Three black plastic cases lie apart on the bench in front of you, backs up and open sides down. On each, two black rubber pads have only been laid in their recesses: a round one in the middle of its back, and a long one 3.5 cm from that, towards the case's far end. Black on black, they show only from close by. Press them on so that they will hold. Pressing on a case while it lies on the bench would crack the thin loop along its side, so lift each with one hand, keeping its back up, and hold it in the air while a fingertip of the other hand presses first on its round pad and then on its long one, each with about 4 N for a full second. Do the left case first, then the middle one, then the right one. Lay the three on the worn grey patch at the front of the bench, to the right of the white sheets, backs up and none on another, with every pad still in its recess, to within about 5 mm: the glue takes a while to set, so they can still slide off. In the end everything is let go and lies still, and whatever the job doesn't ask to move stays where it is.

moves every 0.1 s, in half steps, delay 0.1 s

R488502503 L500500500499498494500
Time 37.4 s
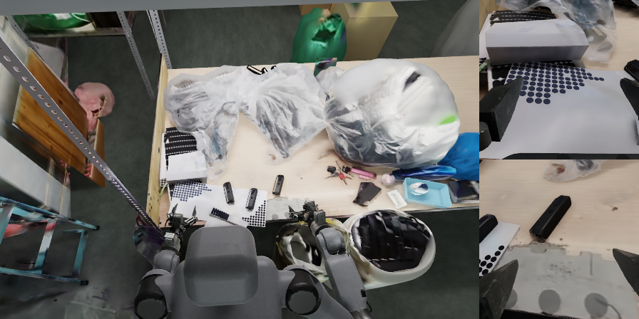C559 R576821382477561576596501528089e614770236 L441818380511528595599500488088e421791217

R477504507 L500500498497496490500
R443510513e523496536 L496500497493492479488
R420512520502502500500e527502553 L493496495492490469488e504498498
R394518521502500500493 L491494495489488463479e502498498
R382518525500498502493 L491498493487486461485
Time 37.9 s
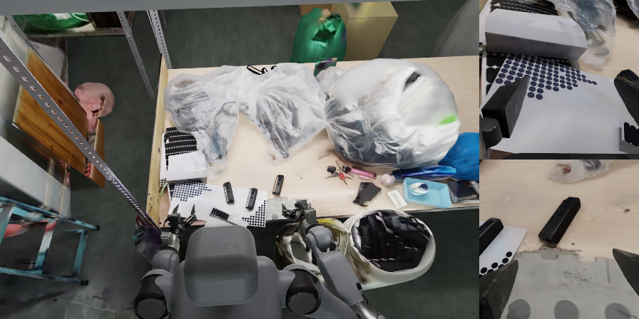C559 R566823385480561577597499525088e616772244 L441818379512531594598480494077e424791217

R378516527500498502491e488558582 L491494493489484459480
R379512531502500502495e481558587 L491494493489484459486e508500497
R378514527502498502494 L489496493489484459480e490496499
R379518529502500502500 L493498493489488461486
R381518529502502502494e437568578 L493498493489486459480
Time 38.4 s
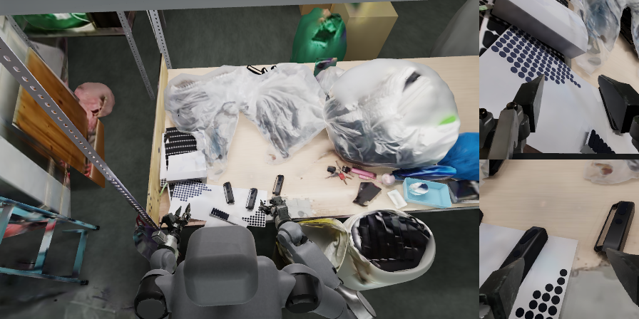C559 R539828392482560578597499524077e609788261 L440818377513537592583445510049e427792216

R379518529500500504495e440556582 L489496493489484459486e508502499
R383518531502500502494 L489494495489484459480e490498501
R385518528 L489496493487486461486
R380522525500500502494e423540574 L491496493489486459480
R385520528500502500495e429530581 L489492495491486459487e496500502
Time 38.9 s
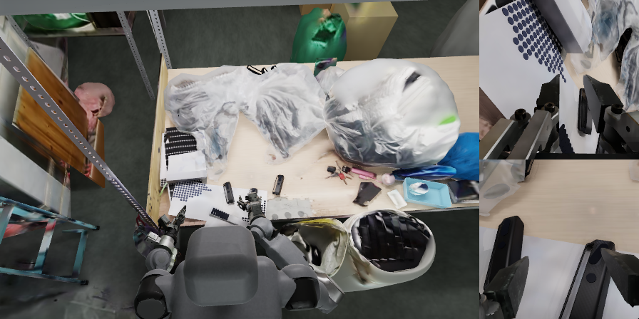C559 R512833399483559579598500521069e591803277 L440819375517542589553420527021e431793216

R399516527502500500495 L490494497490486465488e470494500
R408512521 L491498495491490473494
R445512513 L496498497494494481491
R467506508e494494547 L494500497497496490495e459486497
R487502506e511488541 Le455486495
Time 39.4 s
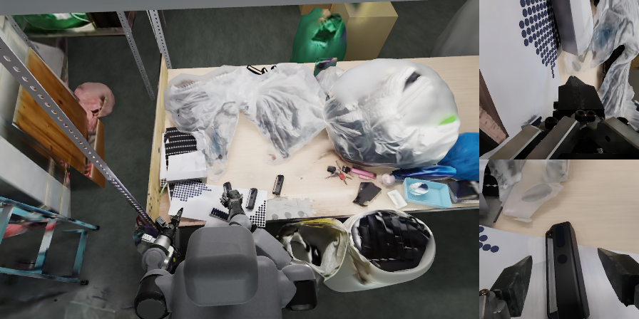C559 R492837404483559579598500521064e577808290 L438817374519543588527411537000e430793217

R497498506 L503504496
L504502498
hold
hold
hold
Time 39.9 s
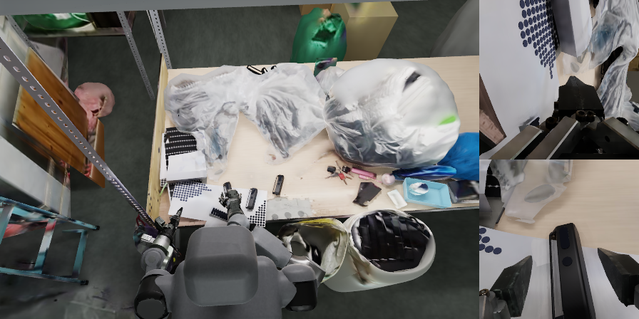C559 R491837405483558580598500521064e579807294 L438817374520543588527411537000e426791216

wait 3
R499512512
R497522525
R497532527
R495536525e511484543
R498538512e517482540
R503532510
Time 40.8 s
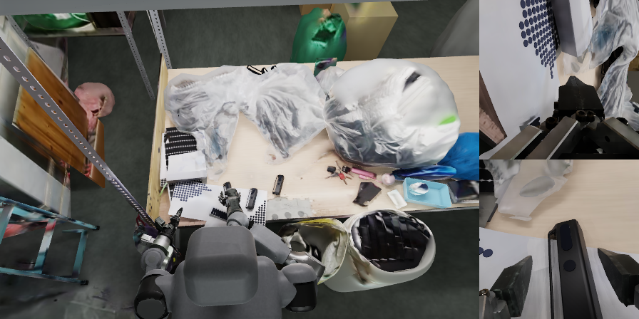C559 R490843409483558579598501520064e579806298 L438817374520543588527411537000e425791216

R500524500
R500516498
R498506500500500500495e506494513
R500504498500500498495e506494513
R500500500500500498491
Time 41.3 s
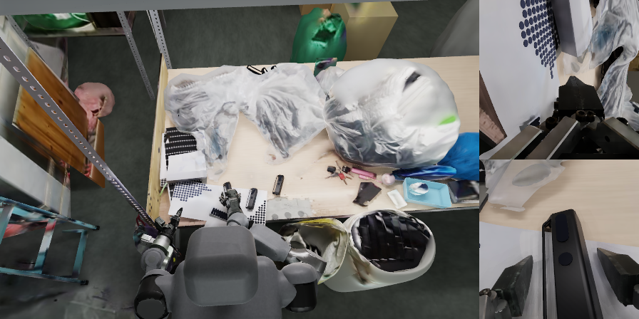C559 R490848410484558580598500520062e581804301 L438817374520543588527411537000e425791216

R500500500500500500491
R498500500500500500491
R498500500500500500491
R500502500500500500491
R500502498500500500491
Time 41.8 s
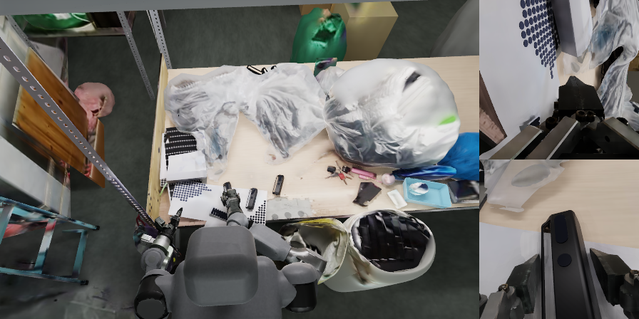C559 R490848410484558580598499520050e581804302 L438817374520543588527411537000e425791216

R500502498500500500491
R498500498500500500491
R498500498500500500491
R500502498500500500495
R500502500500500500495
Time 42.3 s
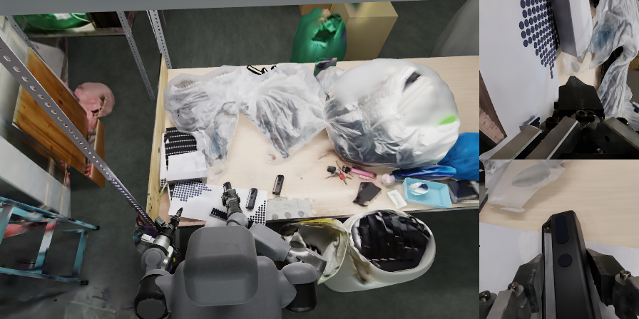C559 R490848410484558580598499520042e581804302 L438817374520543588527411537000e425791216

R500500500500500500495
R502500500500500500506
hold
hold
R500486500500500500490 L512500502498502500500
R500472500 L525498505496504500500
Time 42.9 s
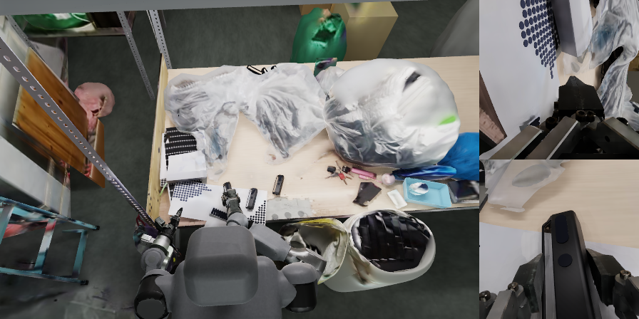C559 R490848410484558580598499520042e582803303 L439818374520543588527411538000e425792217

R504442500500498500490 L552490512494512501500e460512531
R510418501502496502490e531476526 L572484515492516501500e447520547
R544418495504478501490e602438524 L595480518490522503500
R575434485504462500490 L607478519490524503500
R606456477504456498490 L610474523490524503500
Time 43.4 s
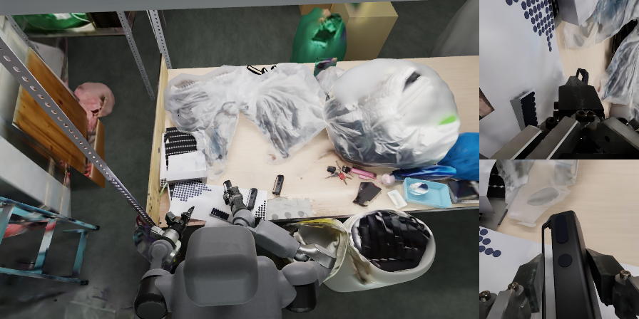C559 R492836407477559577596501528042e590799305 L452817375528551581532415542000e418795225

R610462474504454498490 L612476522490524501500
R618470475503456496490e641336464 L612474524490526501500
R618470477504456498490e610340460 L608480523488526501500e502540631
R606476479503460496490 L606478525490524503500e503530639
R599484484503468494490 L606480525490524503500
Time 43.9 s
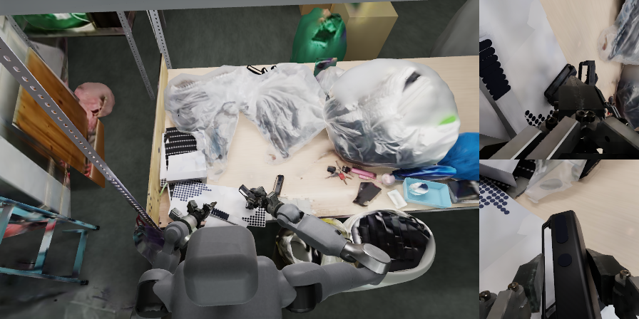C559 R517828397443558559573501569042e627762297 L482813379544561566544421544000e418808256

R564486494504478498490 L610480523488524503500
R542490501502488498490 L608482523488524503500e512498646
R517492504 L608482523488524501500e502484645
R507492507 L598490526489522505500
R501494506 L594504531491518505500
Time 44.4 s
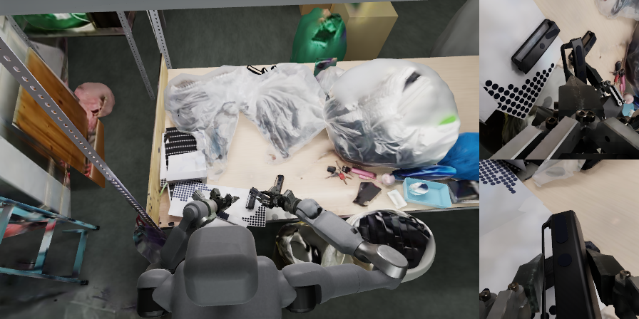C559 R529827395436559550562500579042e633749292 L509809383555569547554427542000e422809288

R499494504 L587520532494514503500e515476587
R499494504 L562536529496508502500e488474562
R499494504 L540542529
R499494504 L525532519
R500496502 L515520510e475480529
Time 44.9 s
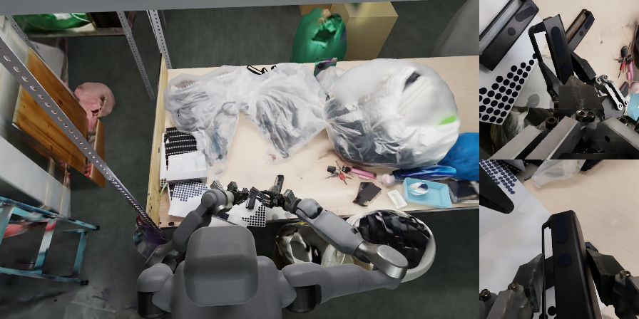C559 R529827395436559550562500579042e633749292 L526814389558571540559430540000e425805305

L505506507e469480528
L497504506
L500498504
L500498504
L499498504
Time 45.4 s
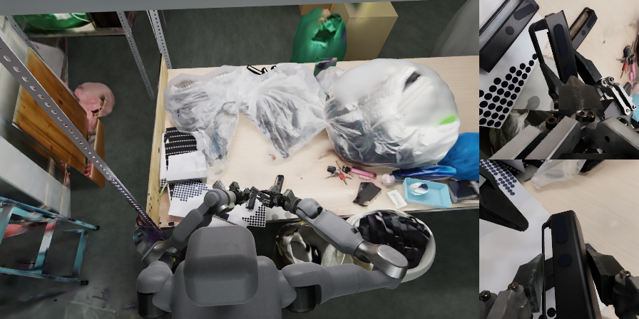C559 R529826395436559550562499579042e633749293 L528816390558571540559430540000e423803308

L499498504
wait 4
L508504503
L517506506
L525512509e488480534
L530518510e483474540
L517522510
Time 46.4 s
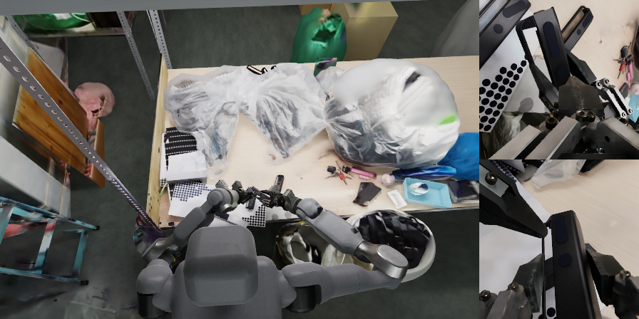C559 R529826395436559550562499579042e633749292 L532817392558571540558429540000e422802311

L515520504
L508518503e486486516
L504516500e478482517
L496518500
L500514498
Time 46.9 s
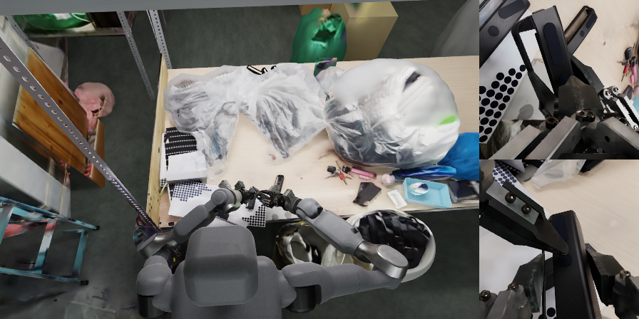C559 R529826395436559550562499579042e633749292 L534821393558571540559430540000e419798315

L500514498
L498516498e485490508
L498514496e485490508
L496508499
L496508499
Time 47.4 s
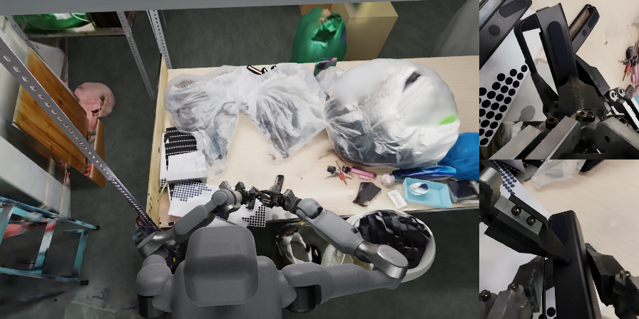C559 R529826395436559550562499579042e633749292 L535823393558571540559429539000e417797316

L496508499
L498508498
L498506498
L498504500
L498504500
L498504500
L498504500
L498504500
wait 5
L502500502
L506498501
L506496501
L504492501
L504486500e492486517
L504480500e491482521
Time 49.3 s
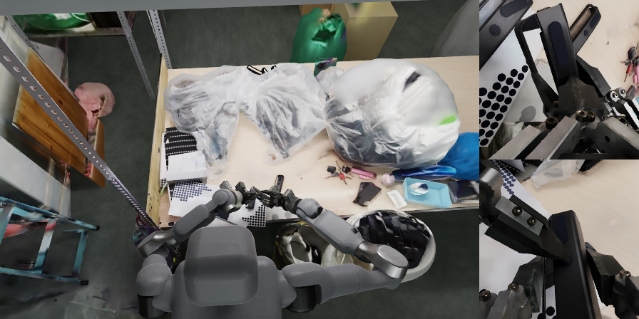C559 R530827395437559550562499579042e633749292 L535823393557572540559430540000e418797317

L500476504
L499472504
L489474511
L482476516
L482482518
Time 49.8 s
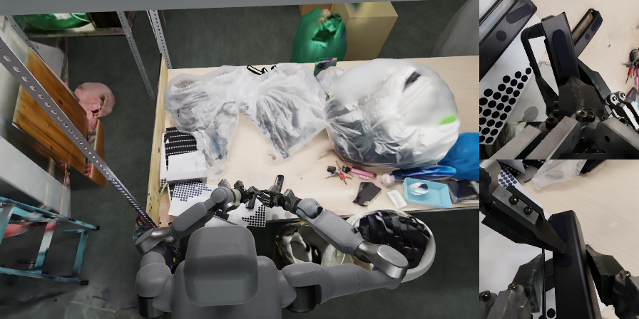C559 R529826395436558550562499579042e633749292 L532822394556573539560431541000e415794320

L486488518e480488504
L496492513e486490504
L501498506
L510494499
L510490499
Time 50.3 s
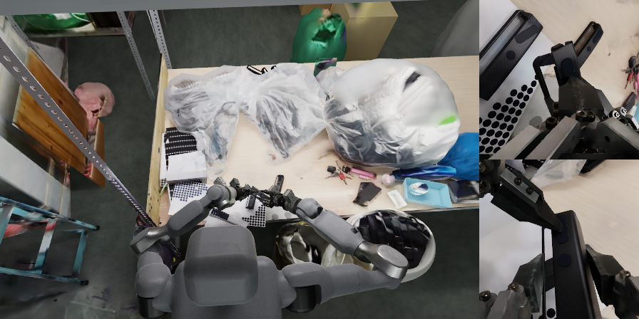C559 R529826395436558550562499579042e633749292 L528823397556572540560431541000e411792320

L508490497
L508490497
L508492499
L508492499
L506496497
L506500497
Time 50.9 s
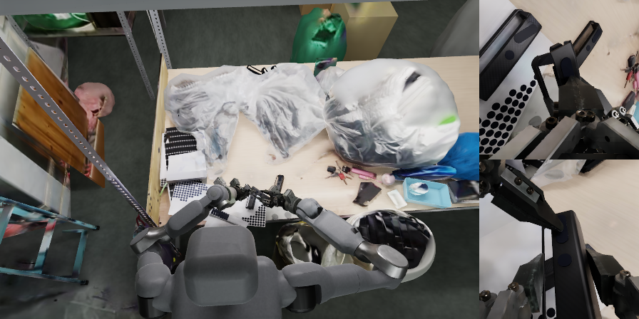C559 R529826395436558550562499579042e633749292 L528823397557572540559430540000e411792319

L506504497
L506508497e496496502
L504504498e497494504
R496496500
R496494502
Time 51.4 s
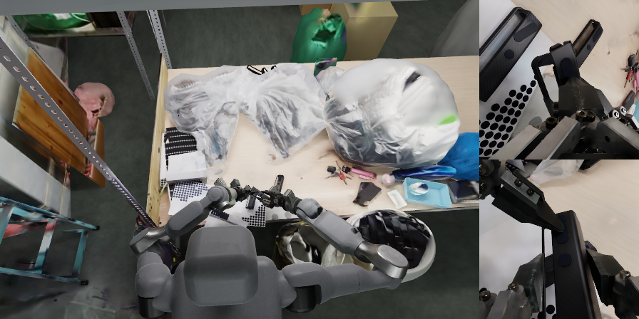C559 R530827395437559550562499579042e633749292 L529824397558571540559430540000e411792319

R496496502
R496496500
R498496500
R498496500
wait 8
L502498500
hold
L500496500
L500496500
L502496500
L502494500
L502494500
L502492500
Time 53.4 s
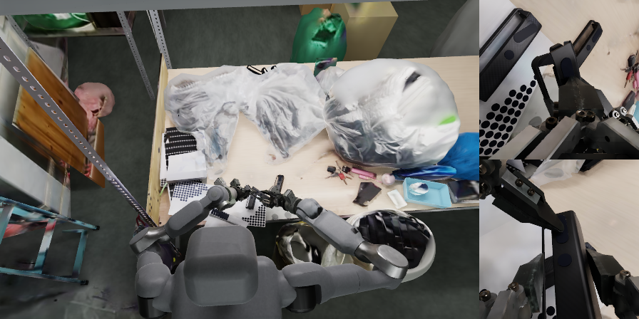C559 R530826395437559550562499579042e633749292 L528823397557571540559430540000e411792320

L502492500
L502492500
L502492500
L502486502
L500484502
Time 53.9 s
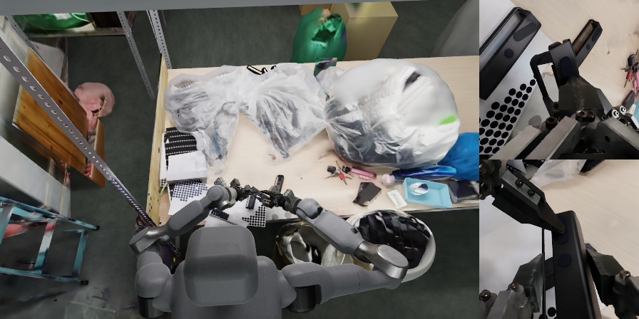C559 R529826395436558550562499579042e633749292 L528823397557572540559430540000e411792320

R504504501 L502486502
R504506501 L500490504
R504506501 L501492506
R506506501 L499492506
R506506499 L499492506
R504504500 L499492506
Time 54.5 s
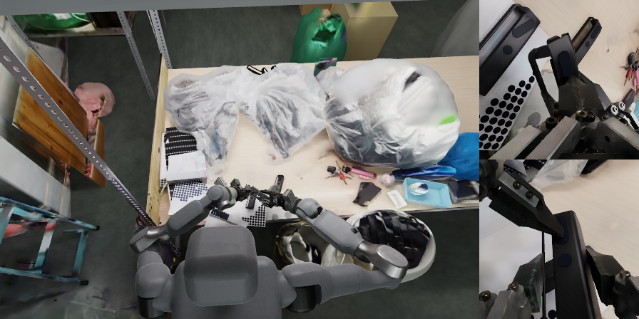C559 R529826395436558550562499579042e633749293 L529822396558572539559430540000e411791320

L499494504
L500496502
hold
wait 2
R514502498500506500490 L489478493
R526506499500512500490 L478458487
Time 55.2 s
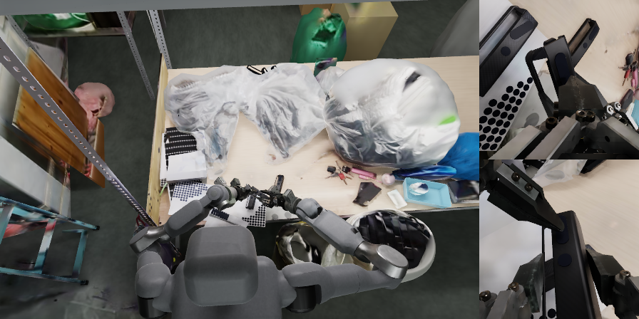C559 R530826396437558551562499578042e633748292 L528821396558572540559430540000e410791320

R552510494500522500490 L449446478502496498500
R573514489500532500490 L430446468502492498500
R597522484500538500490 L407472465504486498500
R602524481498542500490 L401494462505482495500
R608530479498544498490 L390514459503478496500
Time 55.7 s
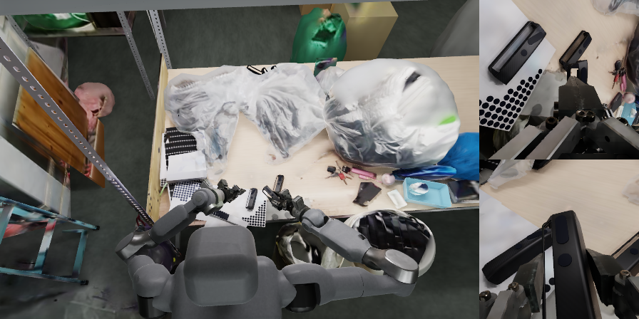C559 R548828396453557567581499558042e636739286 L512810391555569546554428543000e397788311

R604526479498542498490 L394510459505478493500e428496378
R606528479498542500490 L394510461505478495500e432486373
R607526483498544500490 L392512459503478496500
R600532482498542500490 L392512461503478496500
R593530484498538500490 L390514459503478496500
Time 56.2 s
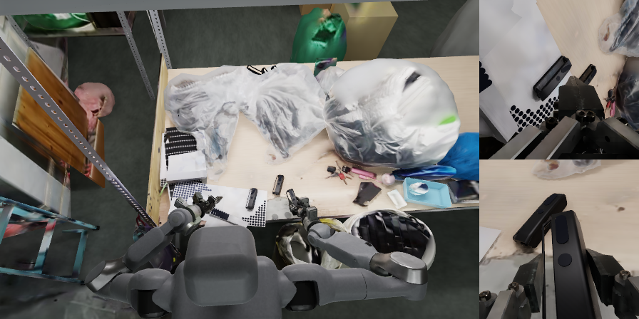C559 R576834393483557580598499522042e637730283 L484812384547564561541423549000e378782283

R561546488498524500490 L392514459503478496500
R530554494500512498490 L390516459503478496500e447394394
R507552495 L405516463503482496500e457396417
R501542496 L413518466502484498500
R500528498 L442514475500488500500
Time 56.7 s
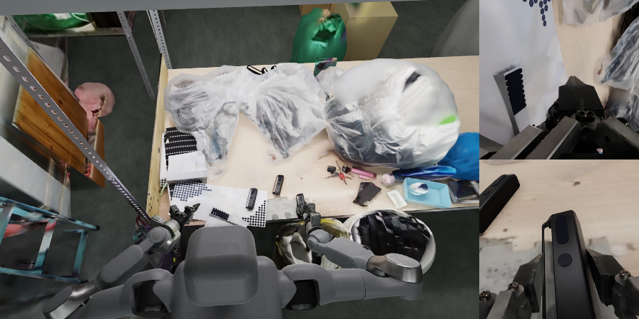C559 R587845392496558581600498506042e637735283 L458814376538558572528418551000e364759259

R500520498e497522490 L468512482498494500500
R498510500e499514490 L489506489
R500504500 L495506495
L500504498
L500504498
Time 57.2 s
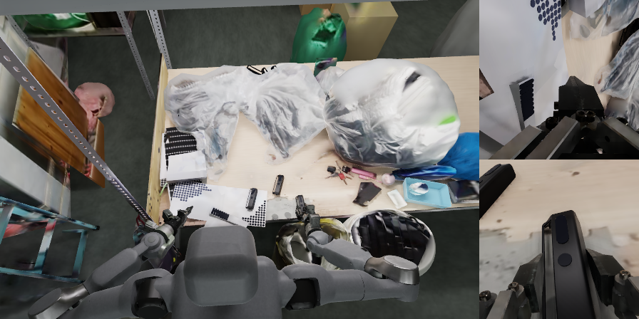C559 R588848391496558581600498506042e637739282 L452815374535558574525418552000e361748256

L500504498
L500504498
L500504498
L500504498
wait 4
R500500500500500500514
R500500500500500500512
R500500500500500500509
hold
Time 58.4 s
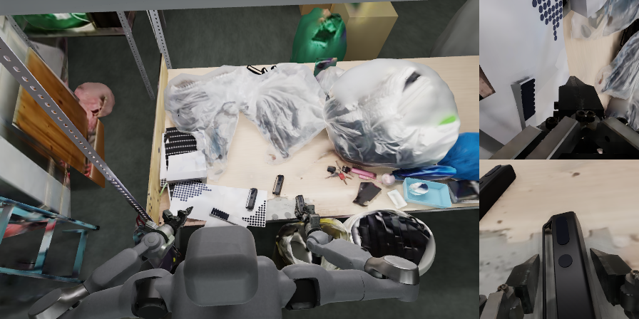C559 R587848392496558581600498506051e637739282 L452815374535558573525419552000e361748256

hold
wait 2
R500488498
R500474500
R498444500
R498422502
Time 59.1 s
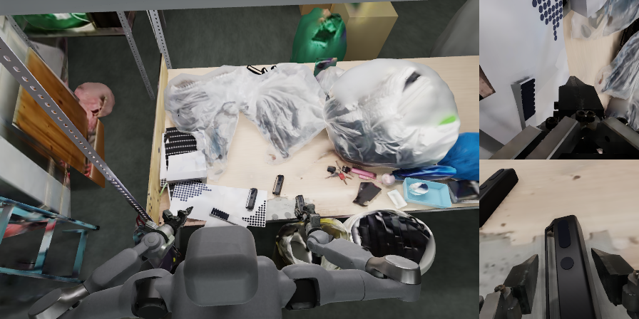C559 R587845391496558581600499506052e637737283 L452815374535558573525419552000e361748256

R463426507502504500500
R429444509502510500500
R386474510500512504500
R375492513502514504500
R367500514503514506505
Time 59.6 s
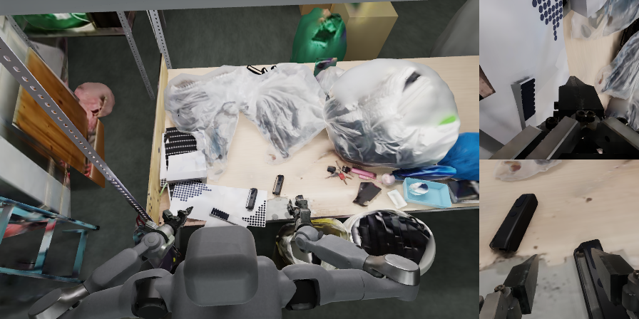C559 R578834392503559581600496499052e637739283 L452815374535558573525419552000e361748256

R369502512501514506505
R370504512501514506505e402676522
R370506512503516506500e382668521
R376510507501518506500
R374512508499516504500
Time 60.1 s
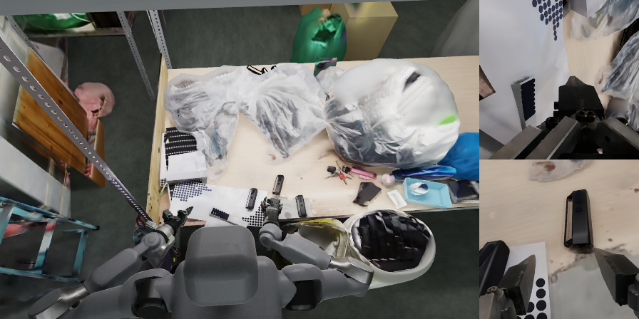C559 R545835395516558580598498482058e614783289 L452815374535558573525419552000e361748256

R388508510500512502500e359602515
R401508510500510502500e363586497
R438512502497510504500
R464508500498506502500
R490502501e468516484
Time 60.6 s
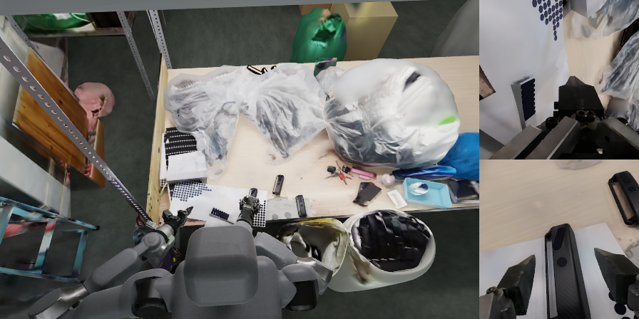C559 R523837396522559578596500473058e586804293 L452815374535558573525419552000e361748256

R496500500e480512482
R502506498
hold
hold
hold
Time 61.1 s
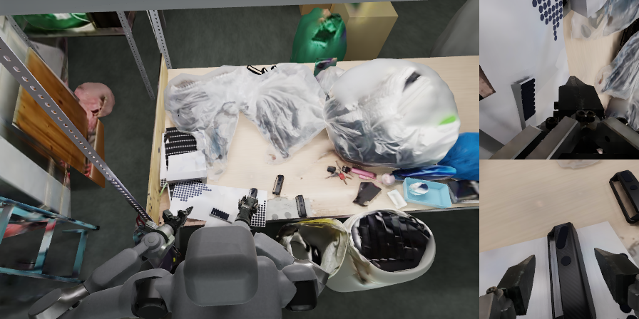C559 R522837396523558578596499472058e582806291 L452815374535558573525419552000e361748256

hold
R503510512
R507522523500498500500
R511530527e492506481
R513534525500498500500e486510471
R507542507
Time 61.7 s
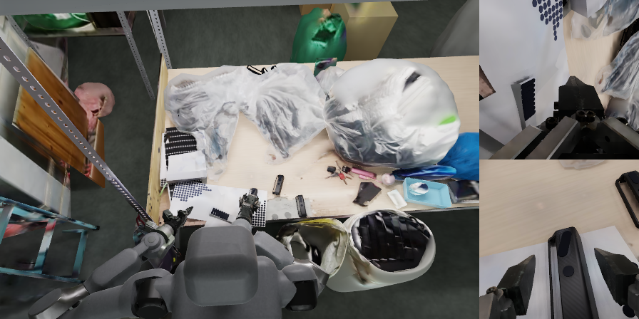C559 R522841401521558579597500474058e582806290 L452815374535558573525419552000e361748256

R508538501
R502526498
R500518498e483508478
R498510498500500500495e483508480
R501508494498500500495
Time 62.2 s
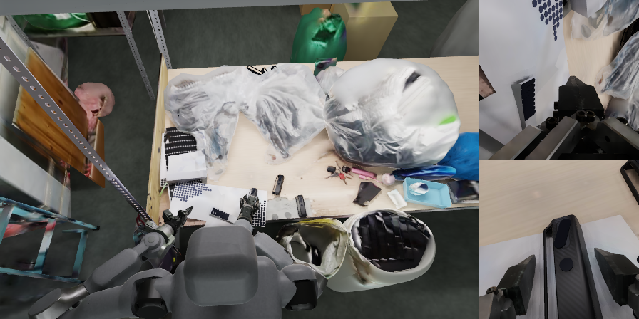C559 R523847402521558579597500474058e580808286 L452815374535558573525419552000e361748256

R502502498498500500491
R500502498500500500491
R500502498500500500491
R500502498500500500491
R498502498500500500491
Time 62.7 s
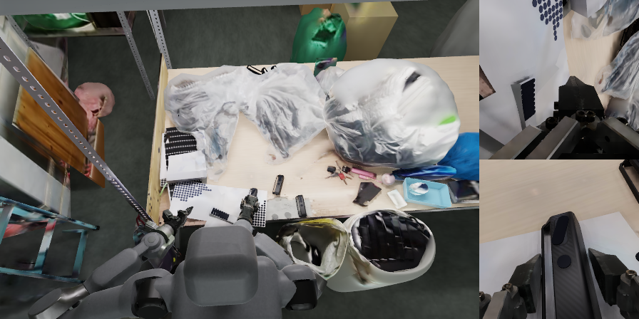C559 R524847402521558579597499474047e579808285 L452815374535558573525419552000e361748256

R498502498500500500491
R500502500500500500491
R500502500500500500495
R500502500500500500495
R500502500500500500495
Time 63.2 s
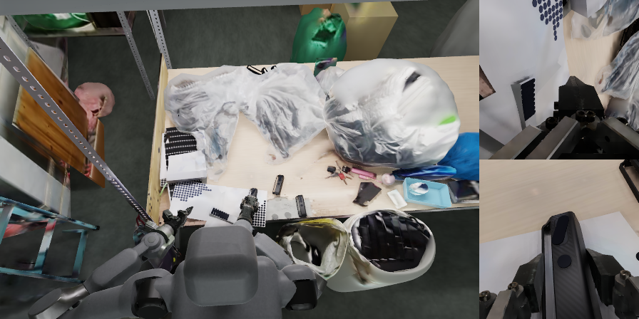C559 R523847402521558579597500474042e579808285 L452815374535558573525419552000e361748256

R500502500498500500506
hold
hold
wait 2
R500488498500500500490
R500476498
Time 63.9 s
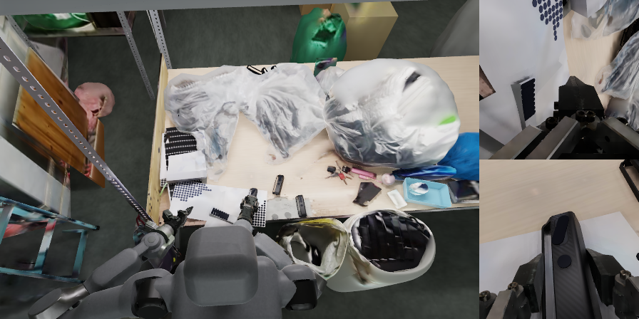C559 R523847402521558578597499474042e579808285 L452815374535558573525419552000e361748256

R500446502502498500490
R500420504502496500490
R505424505504480501490e537486491 L514500502498502502500
R507442505504464501490e587464489 L527498505498506502500
R520470498504460500490 L562490514498514500500
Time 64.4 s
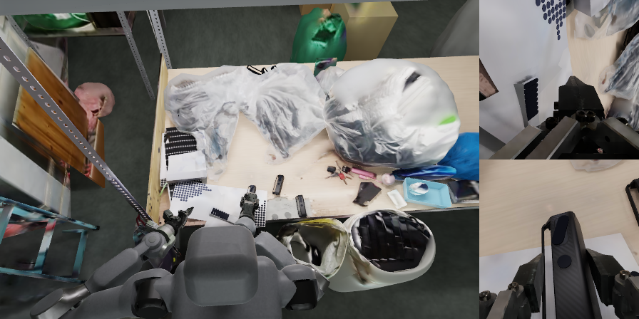C559 R522837401512560579599500486042e584805285 L453816373535559572527420553000e362753257

R520476500506456499490 L587492519496520502500
R520484496504456498490e632402510 L608488527498522502500
R524484497504456498490e623392517 L615488530497524504500
R518482500504454498490 L618488528497524504500
R520486500504456498490 L615486532497524504500e579592605
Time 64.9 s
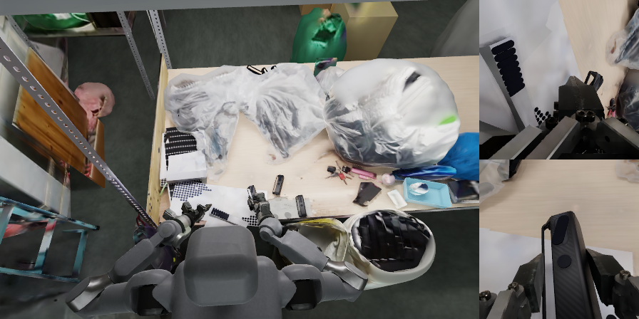C559 R523834399478559578596502526042e613785286 L477816377546564562539423551000e374777271

R523484503506458497490 L614490528495526505500e586576606
R525488505505456495490 L613490530497524504500
R523488505504456498490 L613492530497524504500
R523490505504458498490 L612496526495524505500
R521492505504464498490 L601508532495520505500
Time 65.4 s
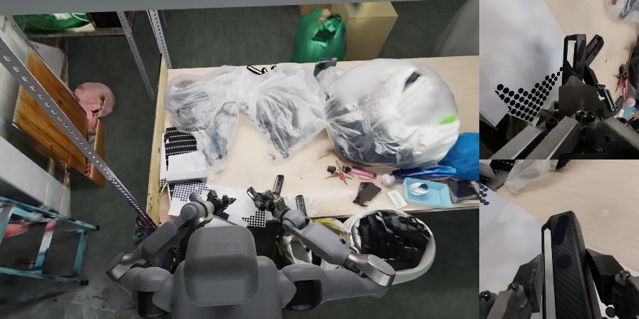C559 R525832397450557565580502560042e628765287 L503814382555568549552427545000e393793296

R517494506504468498490 L593522535497516504500
R511492507504480498490 L569538534497508504500
R509494509502490498490 L552544530
R500494504502494500490 L529536523
R500494504 L516522512
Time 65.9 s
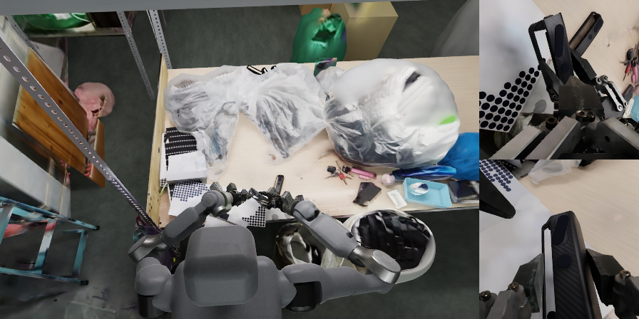C559 R528832396436557551563500578042e630759290 L525820390558571540559430541000e410796312

R498494502 L505508507
R498494502 L502502504
R498494502
R498496500
hold
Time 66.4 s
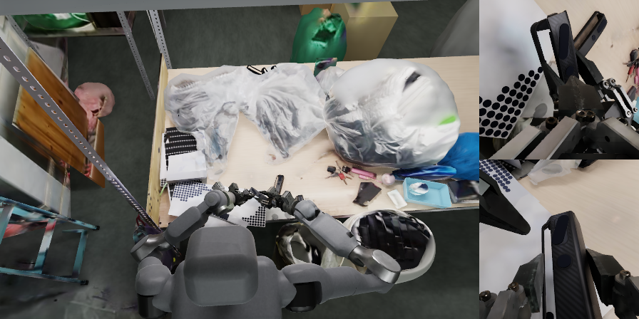C559 R528831397436557552563500578042e630759290 L527822391558572539559430541000e412797313

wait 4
L506502503
L515504506
L523508509
L528510511
L521514509
